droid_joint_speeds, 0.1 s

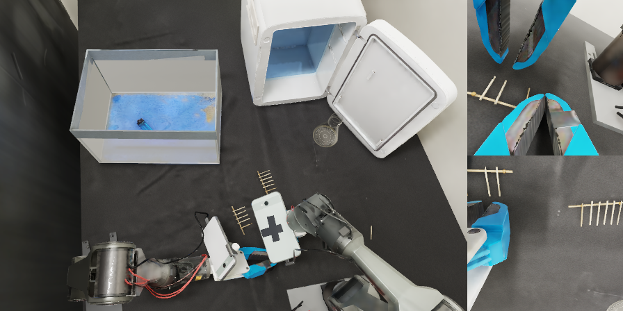R joints 22 74 -47 6 61 66, 153 -174 34, 3 10 -99, 95 32 7, 12. L joints -10 114 -25 -8 -61 111, 82 -148 19, 23 -89 -40, -83 -39 40, 0. Camera 20 -30 968, 36 1 -93, 7 -100 1

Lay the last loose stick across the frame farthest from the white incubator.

[-0.67, -0.33, 0.19, 0.01, 0.14, -1.28, 0.90, 0.00, 0.00, 0.00, 0.00, 0.00, 0.00, 1.00]
